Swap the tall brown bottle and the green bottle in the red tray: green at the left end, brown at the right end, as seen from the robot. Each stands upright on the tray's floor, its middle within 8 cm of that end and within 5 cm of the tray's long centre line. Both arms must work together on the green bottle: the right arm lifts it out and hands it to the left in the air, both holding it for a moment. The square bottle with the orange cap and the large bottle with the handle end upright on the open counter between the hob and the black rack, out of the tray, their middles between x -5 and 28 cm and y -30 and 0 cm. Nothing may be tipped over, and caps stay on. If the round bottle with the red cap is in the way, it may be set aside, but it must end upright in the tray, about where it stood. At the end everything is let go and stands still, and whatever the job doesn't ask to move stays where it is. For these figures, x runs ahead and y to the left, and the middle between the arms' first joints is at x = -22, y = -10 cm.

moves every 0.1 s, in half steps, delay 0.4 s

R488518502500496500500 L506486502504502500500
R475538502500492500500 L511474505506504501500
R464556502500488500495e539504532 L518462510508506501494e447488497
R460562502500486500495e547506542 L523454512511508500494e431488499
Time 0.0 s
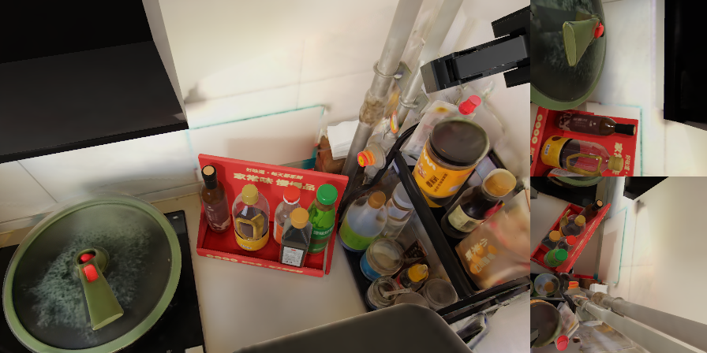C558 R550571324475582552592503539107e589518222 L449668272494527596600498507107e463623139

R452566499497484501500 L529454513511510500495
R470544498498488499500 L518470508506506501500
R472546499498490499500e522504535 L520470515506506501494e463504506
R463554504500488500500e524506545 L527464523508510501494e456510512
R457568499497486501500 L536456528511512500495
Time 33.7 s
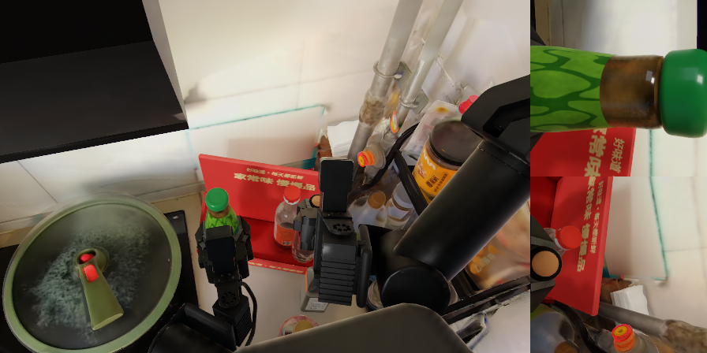C558 R525658329502568573600501497030e582572307 L478681332483535592598499518064e452666204

R510526502e466500503 L499522532e482494536
R503524499 L502538525502502501490e478492530
R504528500 L499546523500504504490
R505526498 L500534520
R505520498 L500526515
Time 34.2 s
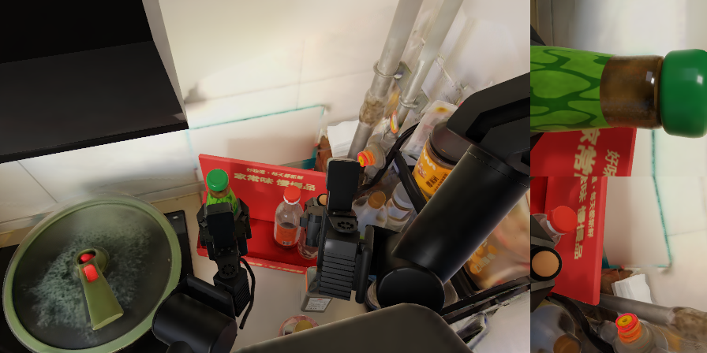C558 R528663332505568573600501492030e578573307 L477685344484535592598499518064e450665215

R504514500 L504512511e485494520
R504512500 L504510506e481492520
R503512499 L502510505
R503512499 L498514504
R504510500 L501516503
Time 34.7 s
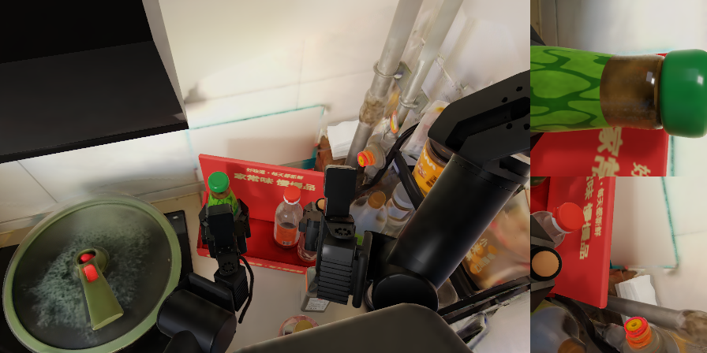C558 R528667332505568573600501493030e574575308 L477694348485535593599499517064e448664220

R504510500 L503512503e488494512
R504510500 L504510502e485494515
R503510499 L500508504
R504508500 L498508504
R504508500501502498526 L501506503499500502528
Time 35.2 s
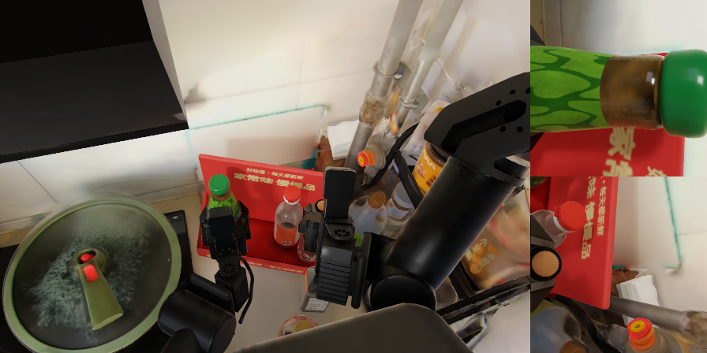C558 R528669332505568573600501493030e574576308 L477697349485535593599499517064e446664222

R504508500501502498526 L504506502499502502528
R503508497499500497522 L503512499497502503524e490496509
R509510495497500497507 L501520494494502504508e491496507
R509510495 L499522493494502504500
R506508496 L499524491494500504500
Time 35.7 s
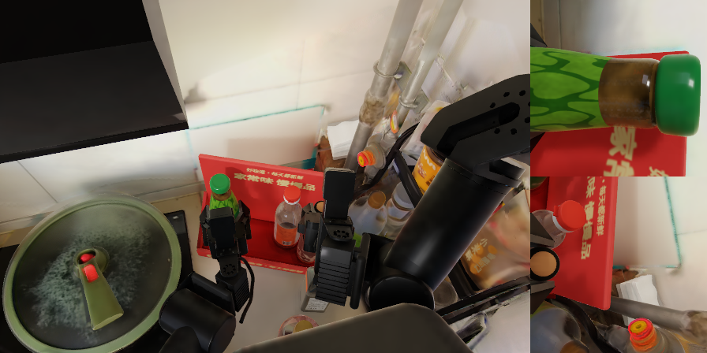C558 R528669333505567574600502492049e573577309 L477696350485532594599498516084e444663223

R503506497 L501518494
R503504499 L502510496
L503504499
hold
hold
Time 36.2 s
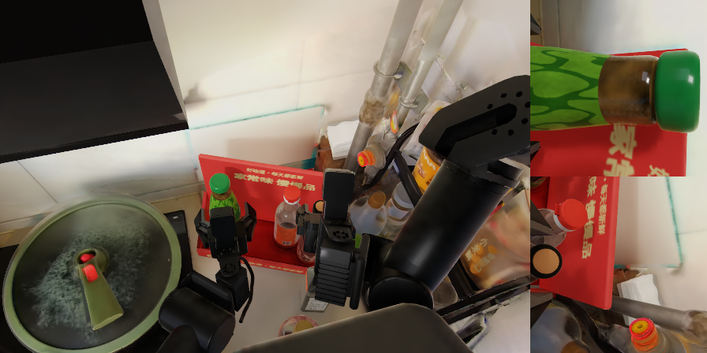C558 R528670332506567574600500492055e573577309 L477697349485533593599500516092e444662224

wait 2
R501492494 L502494486
R498484488 L504486469
R497466481 L508468445
R496452479 L511456429
R493444480 L512436436
R494442482 L511424450
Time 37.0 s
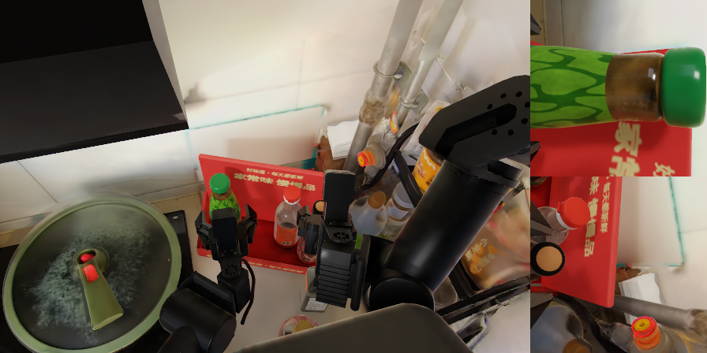C558 R529670331506568573600500492055e573576308 L477697348484534593599501516092e443662223

R497454488 L506430472
R497464492 L501446483
R499480497 L499474493
R498490499e495488496 L499488497
Re493492497
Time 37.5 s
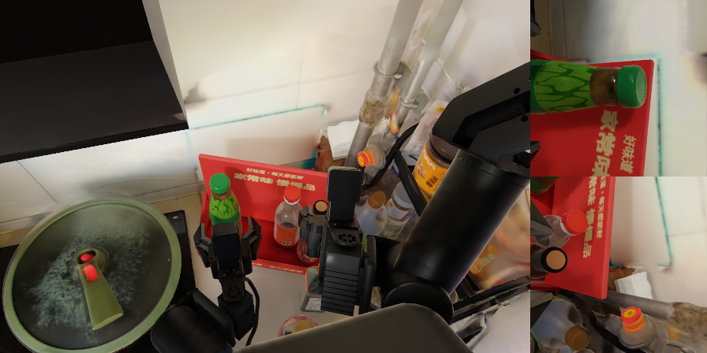C558 R528659326506568573600500492055e573569307 L480684334484535593599501516092e437662215

hold
hold
hold
hold
hold
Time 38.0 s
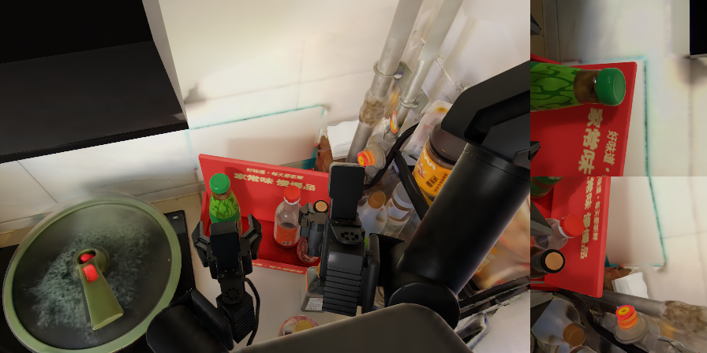C558 R528656325506568573600500492055e574565305 L480679333485534593599500516092e436662214

hold
hold
hold
hold
hold
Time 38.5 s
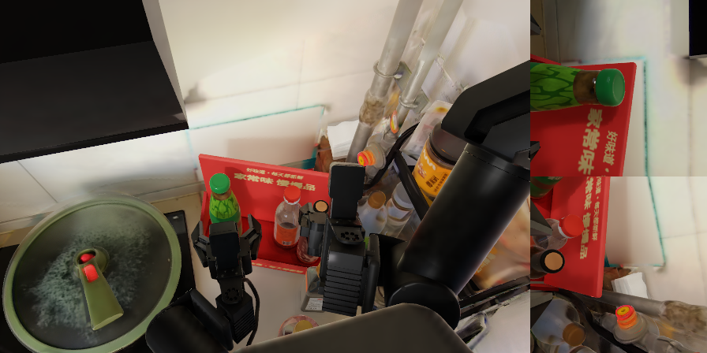C558 R528655325506568574600500492055e574565305 L480678333485534593599500516092e436661214

hold
hold
hold
hold
hold
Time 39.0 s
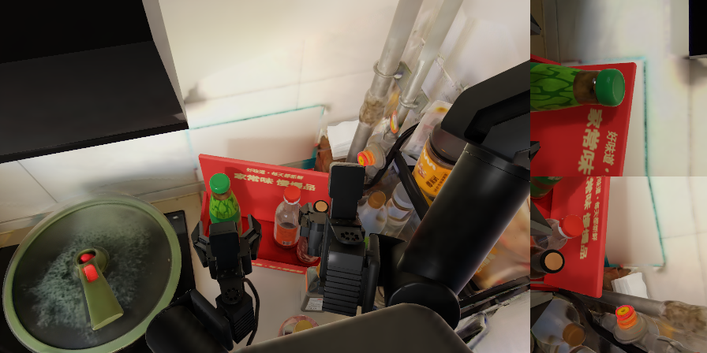C558 R528655325506568574600500492055e574565305 L480678333485534593599500516092e436661214

hold
hold
hold
hold
hold
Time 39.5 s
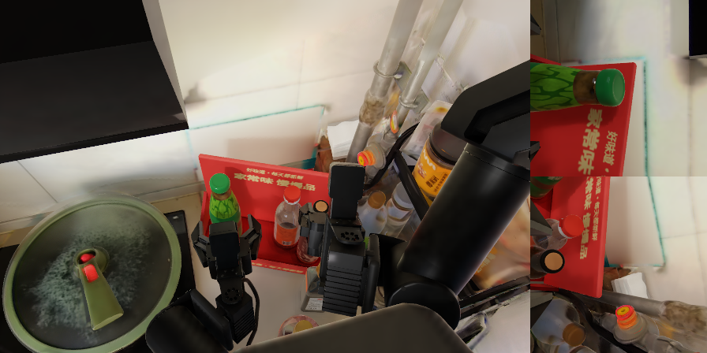C558 R528655325506568574600500492055e574565305 L480678333485534593599500516092e436661214

done
